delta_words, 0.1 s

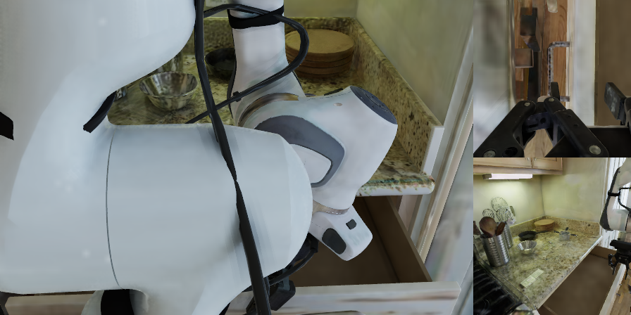R 24 568 460, -40 92 -4, -6 2 100, 52. Camera 522, 0 57 82, 100 0 0

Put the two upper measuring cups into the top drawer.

R right 1 up 47 away 21 tipnear 3 tipright 3 close 1
